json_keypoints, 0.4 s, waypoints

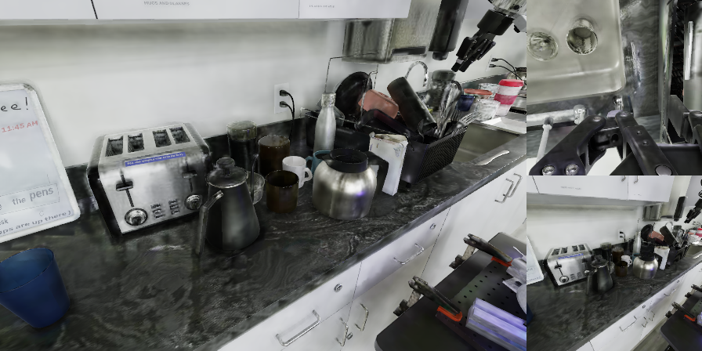R 490 -402 457, 37 5 -93, 10 99 9, 39. Camera 54 634 583, 75 -44 -50, -52 -85 -3
{"arm": {"points": [446.1, -407.8, 568.4, 487.1, -431.4, 454.3, 493.1, -373.3, 459.6]}}

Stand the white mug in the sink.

{"arm": {"points": [432.1, -274.8, 617.2, 469.2, -302.3, 502.5, 477.7, -243.5, 506.6]}}
